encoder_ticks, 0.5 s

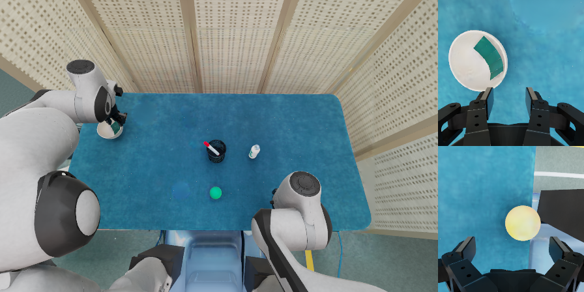R joints 1 -18 8 -165 -1 137 46, 296 -214 126, -17 -8 -98, -97 -15 19, 85. L joints 8 24 14 -108 8 133 -32, 584 508 157, -4 20 -98, 2 -98 -20, 38. Camera 249 7 894, 36 4 -93, 13 -99 1
2064,1846,2140,169,2034,3604,2567,85,2140,2323,2202,817,2141,3564,1689,38

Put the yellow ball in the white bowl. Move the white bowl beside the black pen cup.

2058,1849,2097,171,2068,3567,2521,85,2157,2379,2198,876,2104,3568,1663,38
